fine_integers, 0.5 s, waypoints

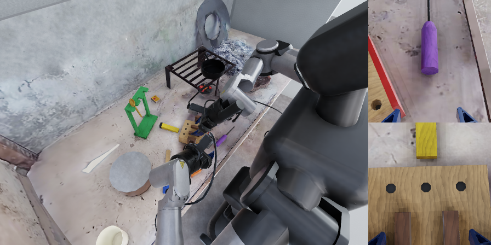R 357 19 74, 46 21 -86, 41 -91 -1, 64. L 241 73 80, -3 -81 -59, -100 4 0, 44. Camera 106 382 750, 38 -43 -82, -74 -67 0
35681,1879,7401,-28607,-6134,-7734,6411,24076,7347,8041,16197,-16879,8228,4350

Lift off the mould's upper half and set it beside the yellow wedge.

35622,1824,6171,-28632,-6161,-7708,2408,24080,7342,8052,16217,-16869,8236,4442
